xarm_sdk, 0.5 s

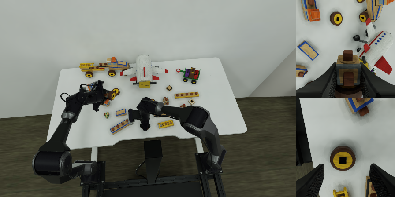R 241 19 66, 5 2 -100, 100 -2 5, 69. L 346 210 225, 57 -36 -74, 68 -29 67, 31. Camera -145 19 1007, 50 -3 -87, -7 -100 -1
right.set_servo_cartesian([241.5, 19.3, 66.4, 177.2, -1.4, 89.0])
right.set_gripper_position(589)
left.set_servo_cartesian([346.0, 209.8, 224.6, 137.9, 4.7, 62.7])
left.set_gripper_position(264)

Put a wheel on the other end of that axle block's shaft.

right.set_servo_cartesian([237.7, 12.5, 57.2, 180.0, -0.1, 88.4])
right.set_gripper_position(597)
left.set_servo_cartesian([345.9, 209.8, 224.5, 137.9, 4.7, 62.7])
left.set_gripper_position(0)
